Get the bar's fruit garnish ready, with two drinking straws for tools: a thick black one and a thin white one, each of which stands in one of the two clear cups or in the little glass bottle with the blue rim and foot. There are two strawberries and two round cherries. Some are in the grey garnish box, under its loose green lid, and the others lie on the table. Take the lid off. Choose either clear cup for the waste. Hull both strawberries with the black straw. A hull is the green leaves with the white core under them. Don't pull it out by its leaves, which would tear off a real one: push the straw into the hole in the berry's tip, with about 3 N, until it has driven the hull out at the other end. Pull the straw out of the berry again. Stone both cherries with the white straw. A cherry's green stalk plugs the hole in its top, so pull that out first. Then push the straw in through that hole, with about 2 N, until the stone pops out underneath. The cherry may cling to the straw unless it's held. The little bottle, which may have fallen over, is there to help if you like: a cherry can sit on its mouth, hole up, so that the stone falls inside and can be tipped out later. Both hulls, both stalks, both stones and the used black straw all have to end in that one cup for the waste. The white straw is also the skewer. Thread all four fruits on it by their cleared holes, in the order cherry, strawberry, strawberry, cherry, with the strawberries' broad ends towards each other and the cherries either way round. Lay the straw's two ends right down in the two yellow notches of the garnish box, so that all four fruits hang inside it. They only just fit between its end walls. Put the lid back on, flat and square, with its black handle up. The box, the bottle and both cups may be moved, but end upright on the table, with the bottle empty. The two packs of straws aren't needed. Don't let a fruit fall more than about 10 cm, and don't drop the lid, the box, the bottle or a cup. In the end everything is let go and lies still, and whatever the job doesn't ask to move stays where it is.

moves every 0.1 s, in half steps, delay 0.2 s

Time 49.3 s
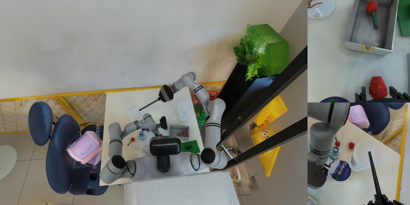C559 R507750409450586512453461579010e578694358 L507818364520598503514500401057e444733337

L499508497
hold
L498500499500500500460
L498502499502498501460
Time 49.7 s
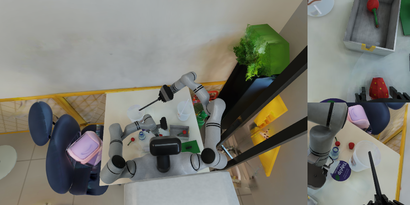C559 R507750409450586512453461579010e578694358 L507820363520598503514500401057e444734337

L498502499502498501460
L498502499500500500461
L498502499499500502461
L498500499499500502461
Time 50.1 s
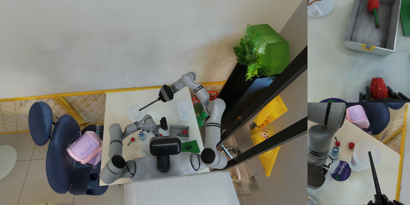C559 R507750409450586512453461579010e578694358 L507820363520598504515501401040e444734337

hold
hold
hold
hold
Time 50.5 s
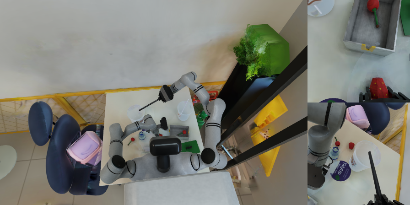C559 R507750409450586512453461579010e578694358 L507820363519598503515500401040e444733337

L498484499
L500464500
L494434506502496489490
L483414508503492481490
L453410517504488479490
L435410522504488479490
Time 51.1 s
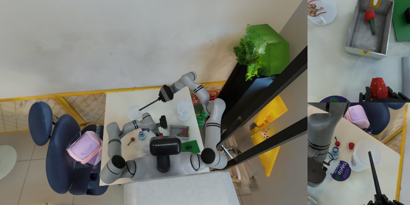C559 R507750409450586512453461579010e578694358 L507807363527596504517500401040e437730336

L421416530503488481490
L417420532504490483490
L412428536503490485490
L410434539503492485490
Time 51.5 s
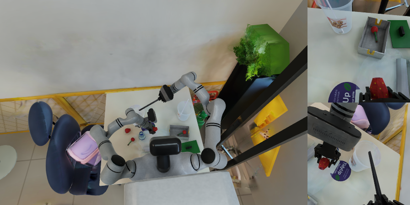C559 R507750409450586512453461579010e578694358 L493788369541591509523499403040e420725331

L419452536502492489490
L433464530501492491490
L441468528501494491490e481494481
L458480520502496494490e490500489
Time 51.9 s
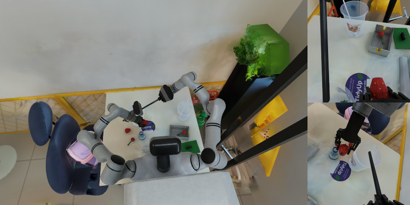C559 R507750409450586512453461579010e578694358 L478777376549587513526499404040e409720324

L460488522502496494490
L449486531501496491490
L439484539501494491490
L460488524502496494490
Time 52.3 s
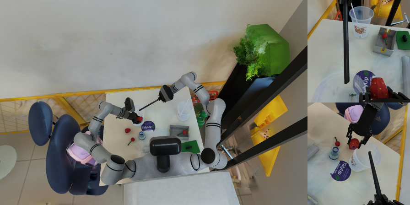C559 R507750409450586512453461579010e578694358 L467773382553583515529499404040e407719322

L477502528503498495490
L483512534503500492490
L485514533503498492490
L493510526503498492490
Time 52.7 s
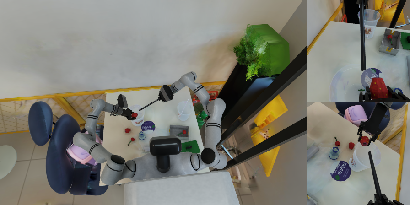C559 R507750409450586512453461579010e578694358 L460774388557581517530499405040e408718323

L493508522503498495490
L496504517502498497490
L504502512
L513500509
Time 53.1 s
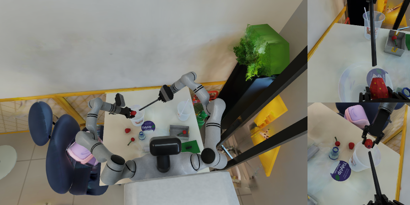C559 R507750409450586512453461579010e578694358 L458776393559578519531500405040e410719325

L515502507
L514504504
L514502504
L509500504
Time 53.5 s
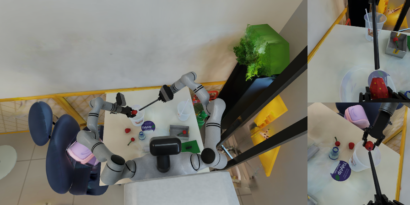C559 R507750409450586512453461579010e578694358 L461776394560578519531500405040e411719326

L503500502
hold
hold
hold
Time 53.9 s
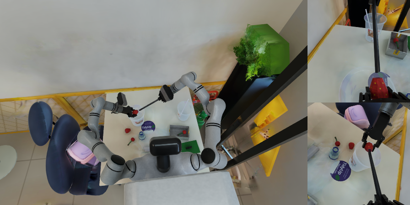C559 R507750409450586512453461579010e578694358 L462776394560578519531500405040e411720327

L504502501
L508502498
L508498498
L507496500
L508496503
L509494504
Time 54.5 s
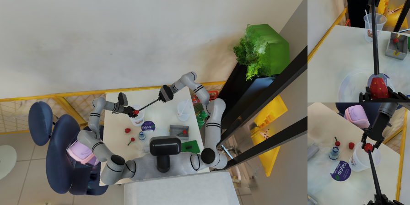C559 R507750409450586512453461579010e578694358 L464776394560578519531500405040e412720327

L509494504
L509496504
L514494504
L514494504
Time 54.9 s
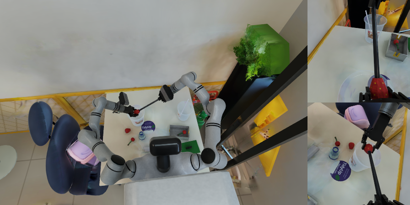C559 R507750409450586512453461579010e578694358 L466775395560578519531500405040e412719327

L511494505
L509494504
L514490504
L514490504
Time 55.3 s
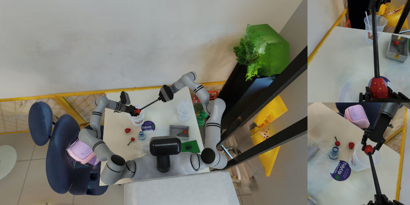C559 R508750409450586512453461579010e578694358 L467774396559578519531500405040e413719328

L514492504502502497490
L514492504
L512492503
L514490504
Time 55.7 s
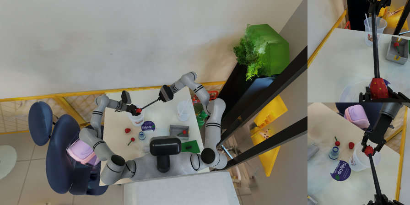C559 R508750409450586512453461579010e578694358 L470773396560578519531500405040e414719329

L514490504
L512492503
L512494503
L514492504
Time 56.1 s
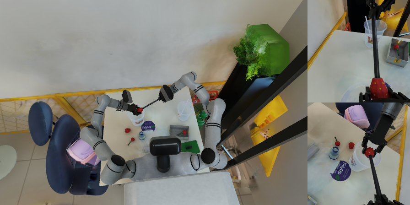C559 R507750409450586512453461579010e578694358 L472771397560577520531500405040e414718330

L512492503
L506496502
hold
hold
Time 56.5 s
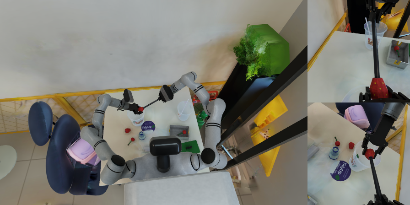C559 R507750409450586512453461579010e578694358 L473770398560577520531500405040e415718330

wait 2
L486508496
L469518489
L443532482
L429538478
L429510459501520517490
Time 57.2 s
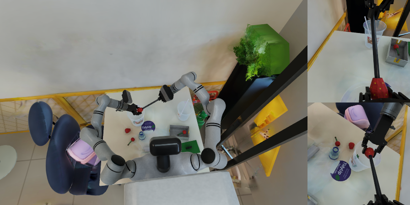C559 R507750409450586512453461579010e578694359 L468773396561577520529501404040e413718329

L436482444503542535490
R492502502511486498490 L430478438508552539490
R482504502522472495490 L416494427509554534490
R461508501533458490490 L408524426505552532490
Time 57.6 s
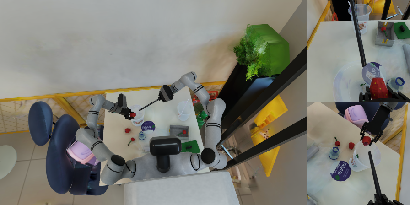C559 R507750410450585513450459576010e578694359 L455773385549587508502508400040e409714326

R450510501542448487490 L407544430506550530490
R433504497545442486490 L415564440507550526490
R428502496543442485490 L418580447506550523490
R417498492540444483490 L430594461506550523490
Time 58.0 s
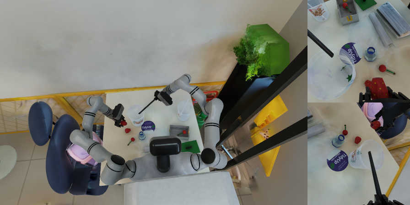C559 R497751411451585520424447539010e573694359 L437781371530595498460510409040e405712322

R411494487540444483490 L439602470506550523490
R409492486538444482490 L454606482509554523490
R410494484535444480490 L463608490510556525490
R412496481533442479490 L483588496506540516490e518548495
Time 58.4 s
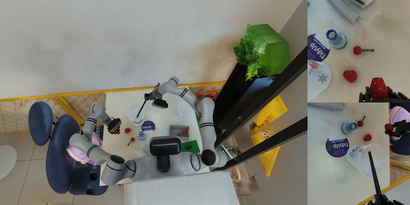C559 R480750409452584525412454486010e560693358 L424802365511599496426505433040e404719318

R419502478533442479490 L496566499503522509490e518542498
R445526478525452483490 L500546500502508504490
R467548481519462486490 L501532498
R490578489510482492490 L496516499
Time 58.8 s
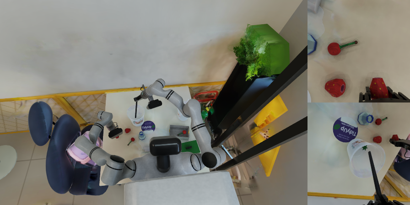C559 R464750405454585525423475442010e546692355 L422817365502600498413500450040e406726316

R498596489 L497506498
R503586485 L497502498499500502519
R499564487 L497502498499500502519
R499532494 L498500499500498500516
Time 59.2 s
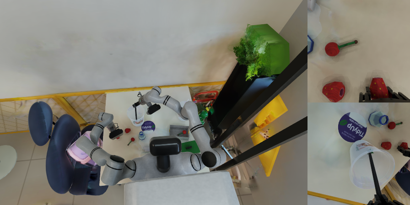C559 R463767403455585526426480435010e545699355 L422819365502600498413500451041e407727316

R499512494
R498500496500498500524
R499500497500498500524
R499502497498500499519
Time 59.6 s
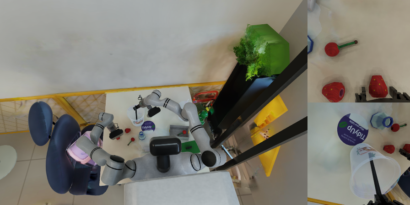C559 R463771403455585526426481435014e546702355 L422819364502600498413500450057e407727316

hold
hold
hold
hold
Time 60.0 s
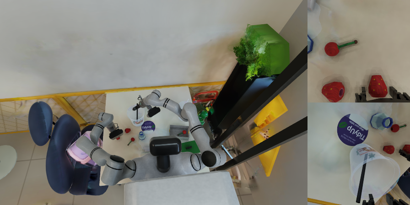C559 R462771402455586525427481435033e545702355 L421819364502600498413500450057e407727316

hold
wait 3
R509482494 L499482502
R517466489 L499464502
R534454489493516500500 L502446504502492494500
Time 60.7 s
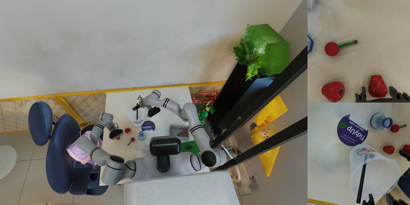C559 R463770401455586525426480436033e547701355 L421818364502600498414500450057e406726316

R549452484483532501500 L505434503503482488500
R573474476478546500506 L516438501503468481469
R595500471473558501506 L532446499503458473469
R614524471475554498500 L549452498502458471479
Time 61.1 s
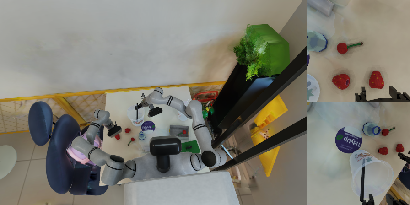C559 R472762396459588524414472458036e555697358 L424805365511599501422509438047e403723314

R620532473479550499500 L558454499500460471495
R621540471482546498500 L569458500498462470500
R623544472483544496500 L574460500497464472500
R621548471485542497500e590534487 L578462501495466471500
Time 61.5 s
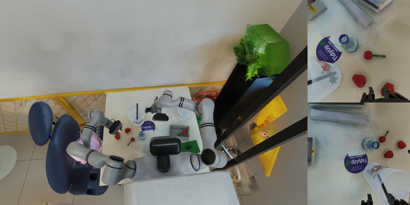C559 R495769389468592521405468501039e572698359 L436795366531595508449523417026e400723308

R619550470487542498500e590540480 L580460502494466470500
R618554469487542498500 L580460502492466468500
R616554468488542497500 L580462502492468468500
R613556469488546497500 L580460502489470466500
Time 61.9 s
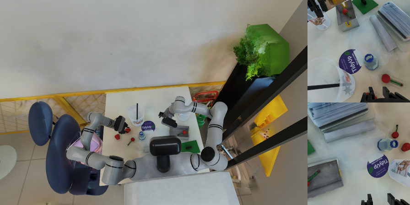C559 R519779383476595519411470535039e590704355 L452786366548587514480527406026e400726305

R612558468488546497500 L578458501487470465500e517536489
R612562468488550497500 L563466503490476472500e515532491
R609566468488554497500 L549476498491484477500
R593568470489560495500 L525486502495490490500
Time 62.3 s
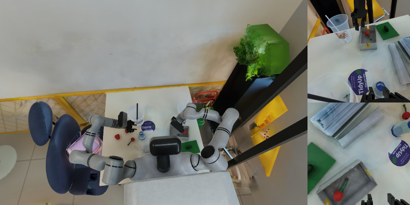C559 R542791377484597517430477567039e604710347 L467778366563575519506519402026e402731303

R578570472487568494500 L509496501
R541558481491546496500e503548481
R517548492495528497500e490546489
R501526496498514499500
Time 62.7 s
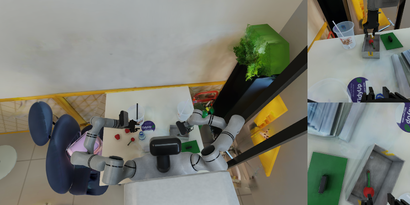C559 R558804372494599514464485592039e611716341 L470776366565573520511517402026e403733302

R501510496
hold
hold
R504508501503500492500
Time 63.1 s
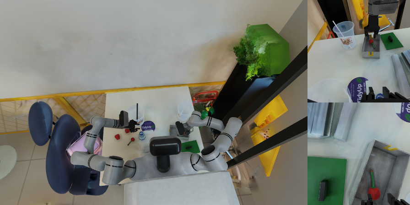C559 R558807372495599514469486594039e609721340 L470776367565573520511517402026e403733302

R506514502507500485500
R499512502506498487500
R496508499503496492500
R496512499
R500518500
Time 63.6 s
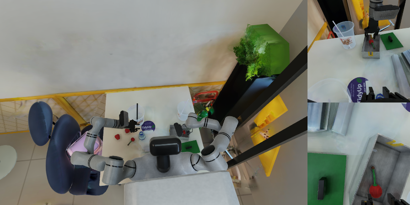C559 R559810372504599517468485594039e606723342 L470776367565573520511517402026e403733302

R500522500
R500522500
R500514500
R498512499
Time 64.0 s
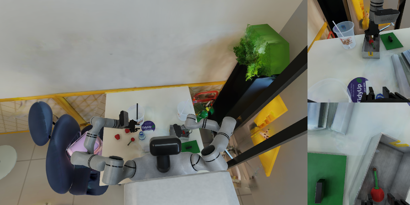C559 R559814372505598517468485594039e605725342 L470776367565573520511517402026e403733302

R500514500
R500514500
R500508500
R500508500
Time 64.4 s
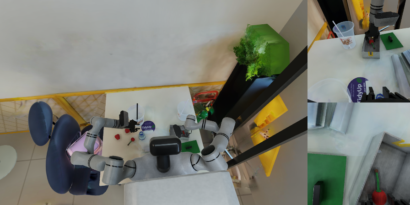C559 R559816372505598517468485594039e604726342 L471776367565573520511517402026e403733302

R500512500
R501508498
hold
R500500500502500501461
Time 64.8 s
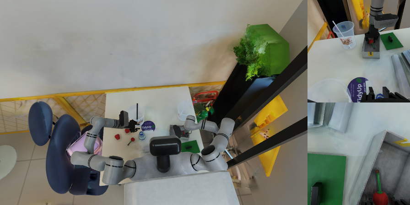C559 R559818372505598517468485594039e604727341 L471776367565573520511517402026e403733302

R500500500502500501461
R498500499500498500470
R498500499500498500470
R498500499500500500470
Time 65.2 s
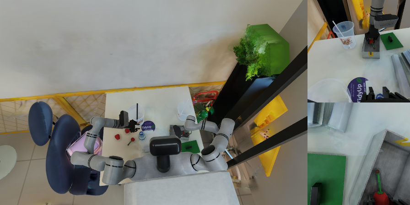C559 R559818372505598517468485594031e604727341 L471776367565573520511517402026e403733302

hold
hold
hold
hold
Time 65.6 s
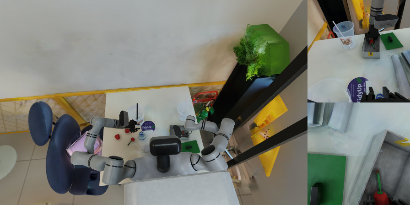C559 R559818372505598517468485594031e604727341 L471776367565573520511517402026e403734301

R499480497 L519510500503488495500
R499460497 L538522501504478491500
R498434503 L560540496504466483500
R501418503 L577548500507456478500
R476414508497488508490 L581548500509454475500
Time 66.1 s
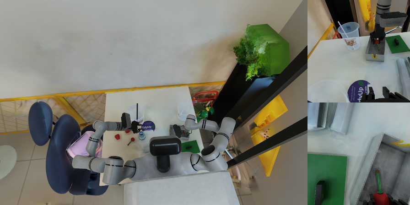C559 R559811371505599517469486594031e604723343 L478781367566568533528518406026e409741292

R451418509491478513490 L574544510509454472500
R414450515492478516490 L553534518506468480500
R390484522493482515490 L532522521503482488500
R369502518492482516490 L514510516501492496500
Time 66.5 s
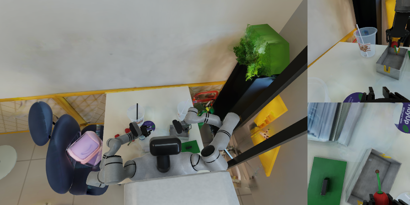C559 R549796374496599512459487590031e601716347 L493790368563555555556516419026e424755276

R367508518492482516490 L503504502
R368510517492480516490e408526524
R367508514495480516490e405522517 Le482492502
R391504510496486514490 Le480492501
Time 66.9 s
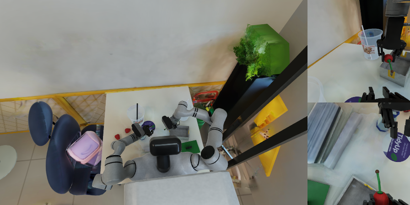C559 R523798378484599505448487584031e586718354 L495791370562553557559515421026e429757273

R414498508497488512490 L497502501
R456498505497494508490
R484498499
hold
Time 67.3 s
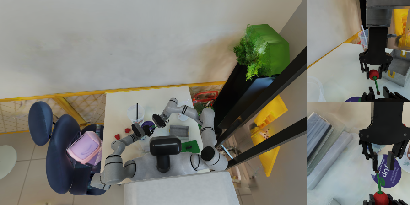C559 R506798380476597501442484580031e574720356 L495791370562554557559515421026e428756274

hold
L508508510
L518514516
L517508511
L515506510
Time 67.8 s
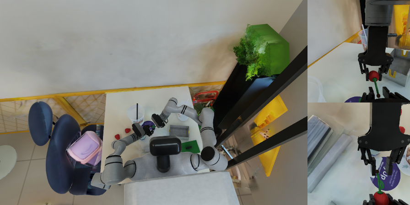C559 R506798380475597501442484580031e573720356 L496793372562554557559515421026e428757275

L513510513e493498515
L512508510e489496517
L506506509
L506506506
